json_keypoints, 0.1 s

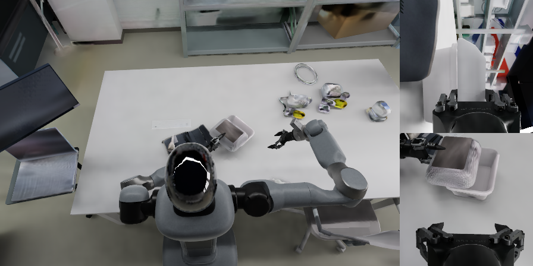R 412 -471 170, 26 47 -84, 79 -60 -9, 102. L 500 -199 118, 65 -76 -1, 0 -1 100, 50. Camera -196 -16 1339, 51 -2 -86, -6 -100 -1
{"right": {"points": [380.7, -527.4, 270.9, 364.3, -434.0, 175.5, 460.6, -507.4, 164.5]}, "left": {"points": [422.2, -107.1, 119.3, 500.0, -198.9, 153.0, 499.7, -198.2, 83.3]}}

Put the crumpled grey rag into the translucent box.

{"right": {"points": [352.1, -541.9, 265.9, 334.0, -448.6, 170.8, 432.9, -518.6, 161.0]}, "left": {"points": [403.2, -86.3, 132.8, 480.5, -178.1, 146.7, 480.6, -178.1, 119.5]}}
